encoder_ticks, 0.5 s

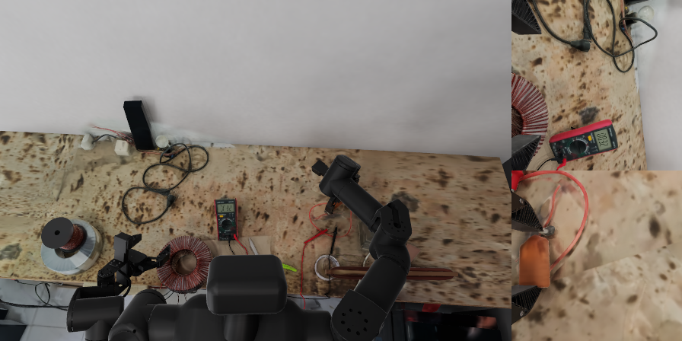R joints -71 -39 85 -73 -23 76 52, 500 -331 26, -8 -7 -99, 74 -67 -1, 63. L joints 49 13 46 -159 28 60 -36, 276 316 175, 73 -30 -62, -31 -95 9, 108. Camera -20 -27 1282, 46 2 -89, 6 -100 1
1235,1609,3015,1216,1792,2914,2644,63,2602,2196,2572,233,2363,2726,1639,108

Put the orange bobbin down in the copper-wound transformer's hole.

1176,1410,2962,904,1730,2857,2689,22,2114,2427,2407,493,2897,3068,1946,108
